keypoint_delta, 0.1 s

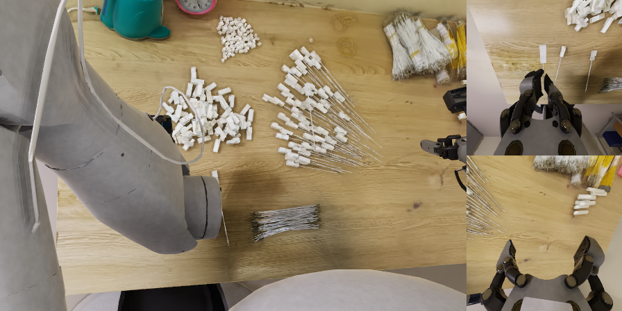R 680 743 264, 15 85 50, 92 -31 25, 121. L 79 774 131, -2 97 26, 100 0 8, 0. Camera 857, 27 93 24, 96 -28 0

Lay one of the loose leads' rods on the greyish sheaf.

R500500500 L506500504497499502506499502
